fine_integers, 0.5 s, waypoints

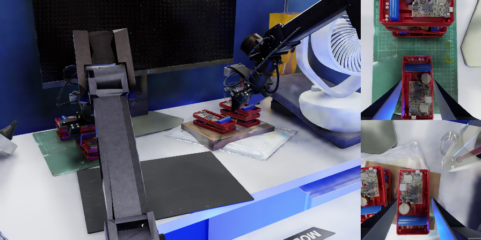R 484 -263 76, 48 8 -88, 15 -99 -1, 69. L 570 176 39, 45 0 -89, -1 -100 -1, 65. Camera -327 438 427, 81 -48 -35, -51 -86 -1
48425,-26288,7616,-29904,-2221,-7687,6878,57030,17578,3907,-30512,251,-7208,6471

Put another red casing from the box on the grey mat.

48454,-26204,7574,-29969,-2357,-7687,4680,56995,17627,3430,-30479,316,-7138,7954
